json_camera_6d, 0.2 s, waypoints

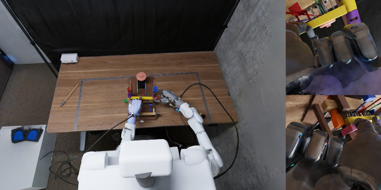R 91 20 1347, -77 29 57, 1 90 -44, 25, tips -60 -149 235, -58 -183 236, -27 -148 136, -6 -149 133, 15 -156 127. L -9 41 1342, 18 -26 95, -21 -95 -22, 1, tips -47 167 223, -47 174 223, -23 156 128, -5 159 123, 14 165 116. Camera 1304, 0 -48 -87
{"right": {"position": [0.091, 0.020, 1.347], "rotation": [0.641, 0.333, 0.692, 0.006, 0.899, -0.439], "gripper": 0.025, "thumb": [-0.060, -0.149, 0.235], "index": [-0.058, -0.183, 0.236], "middle": [-0.027, -0.148, 0.136], "ring": [-0.006, -0.149, 0.133], "little": [0.015, -0.156, 0.127]}, "left": {"position": [-0.009, 0.041, 1.342], "rotation": [-0.961, 0.160, 0.228, -0.211, -0.952, -0.223], "gripper": 0.001, "thumb": [-0.047, 0.167, 0.223], "index": [-0.047, 0.174, 0.223], "middle": [-0.023, 0.156, 0.128], "ring": [-0.005, 0.159, 0.123], "little": [0.014, 0.165, 0.116]}}

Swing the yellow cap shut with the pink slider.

{"right": {"position": [0.089, 0.021, 1.348], "rotation": [0.640, 0.333, 0.692, 0.007, 0.899, -0.439], "gripper": 0.000, "thumb": [-0.060, -0.149, 0.236], "index": [-0.058, -0.182, 0.236], "middle": [-0.027, -0.148, 0.137], "ring": [-0.006, -0.149, 0.133], "little": [0.015, -0.156, 0.127]}, "left": {"position": [-0.009, 0.039, 1.333], "rotation": [-0.961, 0.158, 0.228, -0.210, -0.952, -0.223], "gripper": 0.000, "thumb": [-0.047, 0.167, 0.223], "index": [-0.047, 0.174, 0.223], "middle": [-0.023, 0.156, 0.128], "ring": [-0.004, 0.159, 0.124], "little": [0.014, 0.165, 0.116]}}
